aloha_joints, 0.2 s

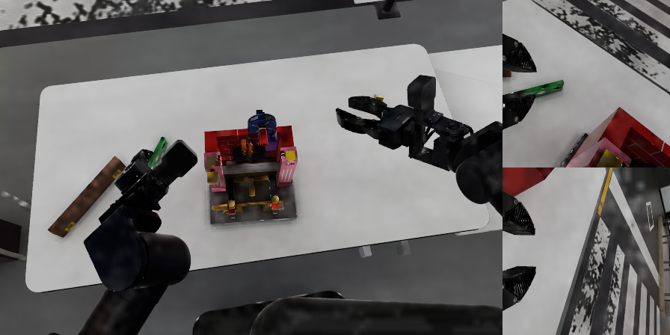R joints -3 -48 16 -101 -45 23 15, 522 -247 187, 72 51 -48, 52 -84 -11, 38. L joints -6 29 -33 -126 -49 72 -45, 472 216 187, 66 -2 -75, -64 -54 -55, 25. Camera 141 58 925, 35 -7 -93, -19 -98 0
[-0.108, 0.508, -0.569, -2.206, -0.850, 1.254, -0.794, 0.25, -0.057, -0.840, 0.272, -1.762, -0.783, 0.402, 0.265, 0.38]

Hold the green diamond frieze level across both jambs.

[-0.164, 0.484, -0.496, -2.126, -0.785, 1.310, -0.877, 0.29, -0.046, -0.800, 0.234, -1.772, -0.825, 0.469, 0.120, 0.38]
